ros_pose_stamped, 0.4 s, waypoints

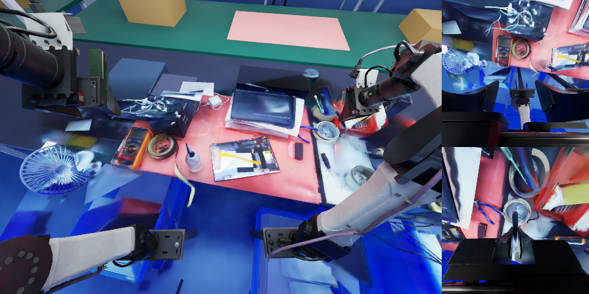R 394 -449 110, 40 5 -91, 5 -100 -3, 10. L 273 277 300, 46 0 -89, 0 -100 1, 87. Camera 44 5 542, 48 0 -88, -2 -100 -1
right_pose: {position: {x: 0.3937, y: -0.4493, z: 0.1098}, orientation: {x: -0.978, y: -0.020, z: -0.206, w: 0.020}}
right_gripper: {position: 0.0103}
left_pose: {position: {x: 0.2730, y: 0.2765, z: 0.2996}, orientation: {x: 0.972, y: 0.002, z: 0.237, w: 0.002}}
left_gripper: {position: 0.0870}

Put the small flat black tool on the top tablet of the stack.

right_pose: {position: {x: 0.4311, y: -0.2866, z: 0.1488}, orientation: {x: -0.977, y: 0.009, z: -0.214, w: 0.004}}
right_gripper: {position: 0.0000}
